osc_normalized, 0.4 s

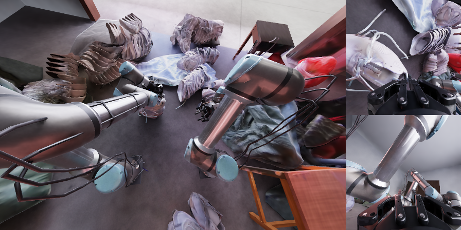R 283 -186 379, -48 68 55, 87 37 32, 36. L 486 32 285, -7 -55 -83, 37 -79 49, 9. Camera 84 2 953, 35 -6 -93, -7 -100 3

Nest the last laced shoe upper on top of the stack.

[0.000, 0.000, 0.000, 0.000, 0.000, 0.000, 0.18, 0.001, -0.005, -0.126, 0.000, 0.000, 0.000, 1.00]
